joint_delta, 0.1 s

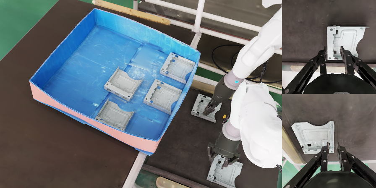R joints 118 -70 -104 82 -103 -70 -22, 479 -151 96, 25 2 -97, 5 100 3, 20. L joints -123 82 105 -80 87 77 -73, 372 81 107, 3 3 -100, -100 1 -3, 39. Camera 431 698 1239, 24 -57 -79, -92 -39 0

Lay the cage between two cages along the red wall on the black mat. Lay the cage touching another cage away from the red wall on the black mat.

R563498540469587440566509 L438477470512456536494501
